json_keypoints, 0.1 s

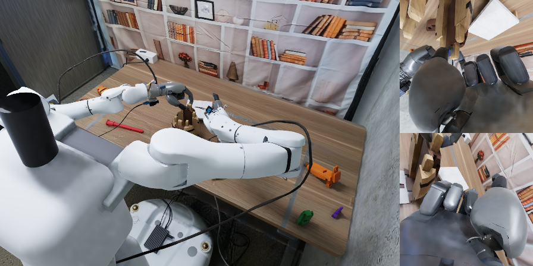R 614 -71 196, 62 78 9, -14 0 99, 52, tips -67 -133 233, -64 -198 232, -28 -136 138, -7 -141 132, 7 -152 120. L 537 11 183, 10 -50 -86, 100 6 8, 9, tips -59 157 216, -60 177 217, -32 148 126, -15 158 120, 5 162 111. Camera -231 -439 965, 60 31 -73, 46 -89 0
{"right": {"points": [539.7, -164.4, 185.8, 618.8, -70.5, 160.6, 608.9, -70.7, 232.0], "thumb": [-66.6, -133.0, 233.1], "index": [-64.3, -197.6, 232.3], "middle": [-28.2, -136.2, 137.6], "ring": [-6.8, -141.0, 132.5], "little": [6.9, -152.1, 120.4]}, "left": {"points": [525.3, 70.7, 286.0, 551.4, 11.8, 183.8, 522.5, 10.1, 181.5], "thumb": [-59.0, 157.2, 216.4], "index": [-60.0, 176.7, 217.4], "middle": [-31.8, 148.5, 125.5], "ring": [-15.2, 157.6, 120.2], "little": [4.6, 161.8, 111.0]}}

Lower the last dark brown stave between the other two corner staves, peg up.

{"right": {"points": [539.7, -164.4, 186.0, 619.1, -70.6, 159.3, 608.8, -70.8, 233.6], "thumb": [-66.5, -133.2, 233.1], "index": [-64.0, -197.0, 232.3]}, "left": {"points": [524.8, 70.6, 274.0, 546.0, 11.2, 171.4, 526.1, 10.1, 169.9], "thumb": [-59.1, 156.9, 216.6], "index": [-59.8, 176.3, 217.3], "middle": [-31.8, 148.4, 125.6]}}
